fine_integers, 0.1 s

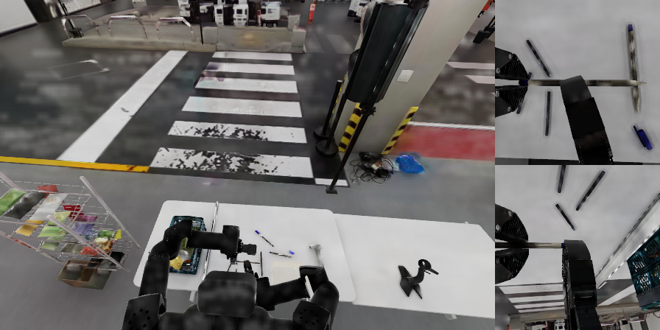R 378 -37 100, 83 29 -48, 51 -2 86, 8. L 392 38 103, 0 0 -100, -100 3 0, 6. Camera -56 -59 1377, 70 3 -72, 5 -100 1
37791,-3663,10020,15205,17732,11981,776,39212,3833,10261,21856,-22554,-62,635

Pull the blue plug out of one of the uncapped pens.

37778,-3965,10006,15208,17717,12001,0,39208,4428,10242,21858,-22558,-81,0
